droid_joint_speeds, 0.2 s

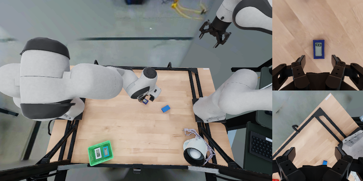R joints -37 -53 -27 -149 -22 99 38, 296 -375 397, 0 0 -100, -70 -71 0, 85. L joints -42 30 47 -133 -40 147 26, 79 -37 81, 1 1 -100, -82 57 0, 59. Camera -258 30 930, 41 -1 -91, 2 -100 2

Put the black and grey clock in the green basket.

[0.00, 0.00, 0.00, 0.00, 0.00, 0.00, 0.00, 0.00, -0.03, 0.02, 0.02, 0.00, -0.05, -0.01, 0.04, 0.30]
